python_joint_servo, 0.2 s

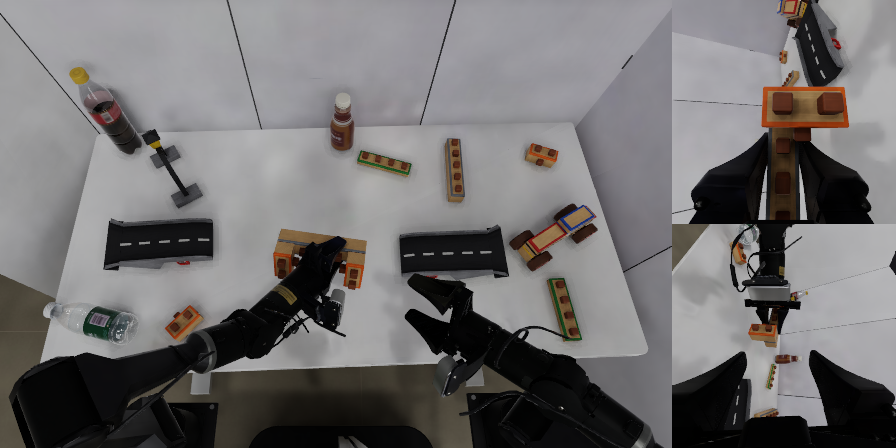R joints 43 36 -23 30 9 -108, 171 -114 217, 61 74 -29, 38 5 93, 80. L joints -53 85 -34 -25 -33 100, 283 3 146, 72 -63 -28, -31 7 -95, 31. Camera 2 13 852, 43 -1 -90, -2 -100 0
right.servo_j([0.758, 0.624, -0.408, 0.515, 0.164, -1.888])
right.gripper.move(0.080)
left.servo_j([-0.926, 1.476, -0.601, -0.437, -0.569, 1.749])
left.gripper.move(0.031)

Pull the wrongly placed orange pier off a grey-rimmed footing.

right.servo_j([0.800, 0.646, -0.388, 0.538, -0.078, -1.894])
right.gripper.move(0.081)
left.servo_j([-0.928, 1.461, -0.595, -0.434, -0.583, 1.746])
left.gripper.move(0.020)
